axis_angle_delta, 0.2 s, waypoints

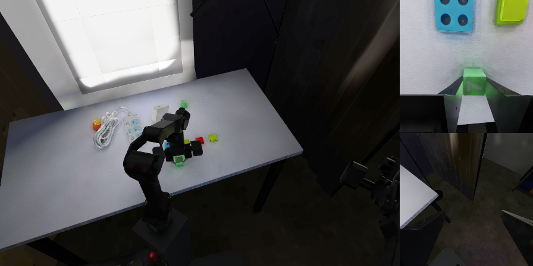R 352 -253 274, 76 -2 -65, -1 -100 1, 86. L 233 341 22, 2 2 -100, 71 -70 0, 25. Camera -167 -27 864, 52 35 -78, 55 -83 0

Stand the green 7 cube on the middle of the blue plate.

right position: 0.0 0.1 0.0; rotation: 0.42 -0.33 0.85 0.1
left position: 0.4 0.5 2.4; rotation: 0.58 0.66 -0.48 0.5; gripper: 1.9
